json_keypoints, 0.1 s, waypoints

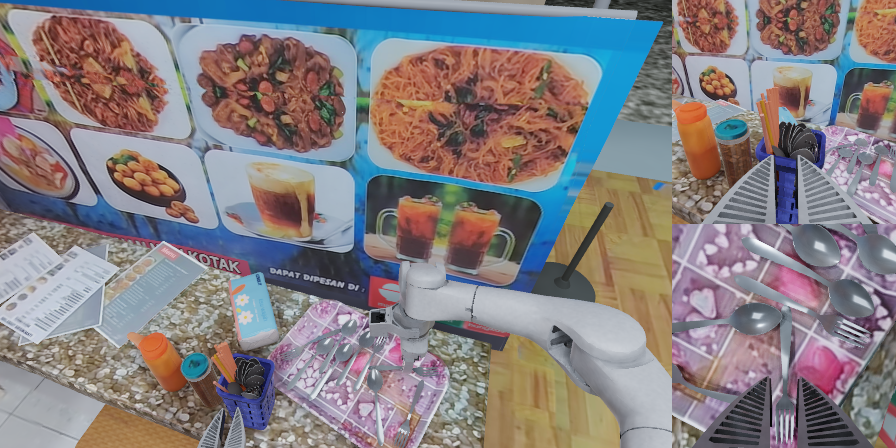R 514 -105 45, 0 -1 -100, 99 -11 0, 28. L 336 271 199, 93 3 -37, 4 -100 1, 21. Camera 20 46 1029, 71 1 -70, -1 -100 -3
{"right": {"points": [514.8, -104.3, 165.4, 490.8, -102.4, 45.4, 538.1, -107.7, 45.3]}, "left": {"points": [224.6, 266.8, 242.8, 337.0, 250.2, 199.0, 335.4, 291.2, 198.5]}}

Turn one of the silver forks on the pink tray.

{"right": {"points": [513.7, -102.9, 147.6, 489.5, -100.9, 27.6, 537.8, -106.2, 27.6]}, "left": {"points": [224.5, 267.0, 242.6, 336.9, 249.7, 198.7, 335.2, 292.4, 198.3]}}
